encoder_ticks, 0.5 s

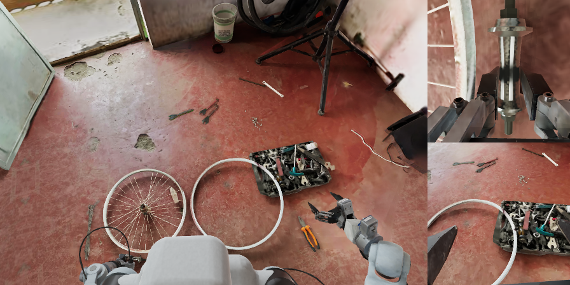R joints -132 52 109 121 52 -33 -53, 298 -459 524, 76 31 -57, 36 -93 -1, 101. L joints 111 -59 -44 -93 58 -25 33, 121 393 23, 27 -21 -94, -94 13 -30, 21. Camera 52 -48 1488, 46 -1 -89, -2 -100 0
541,2638,3289,3422,2638,1668,1450,101,3315,1378,1543,993,2704,1767,2429,21

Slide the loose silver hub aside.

453,2625,3307,3421,2705,1725,1496,101,3399,1382,1516,999,2715,1745,2352,0
